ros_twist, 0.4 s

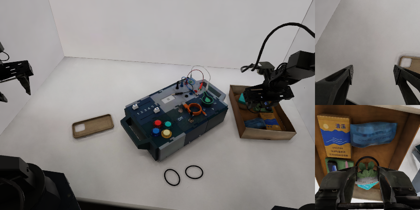R 439 -298 68, 28 5 -96, -19 98 -1, 34. L 271 479 180, 14 9 -99, 57 -82 1, 59. Camera -95 -9 586, 68 10 -72, 14 -99 0

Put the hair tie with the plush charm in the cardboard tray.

right_twist: {linear: {x: 0.001, y: 0.005, z: -0.064}, angular: {x: 0.00, y: 0.00, z: 0.00}}
right_gripper: {position: 0.000}
left_twist: {linear: {x: 0.000, y: 0.000, z: 0.000}, angular: {x: 0.00, y: 0.00, z: 0.00}}
left_gripper: {position: 0.059}
